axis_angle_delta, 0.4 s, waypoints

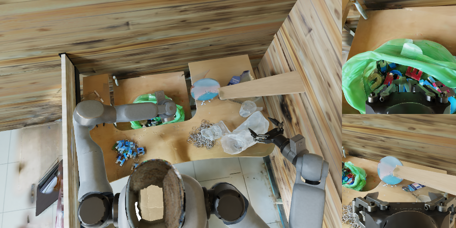R 311 -447 354, 77 30 -56, 39 -92 5, 103. L 522 43 85, 36 28 -89, 21 -95 -21, 20. Camera 14 -35 1345, 35 -2 -94, -8 -100 0

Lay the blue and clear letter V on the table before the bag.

left position: -4.1 2.0 -0.1; rotation: -0.34 0.10 -0.93 26.1; gripper: 1.0
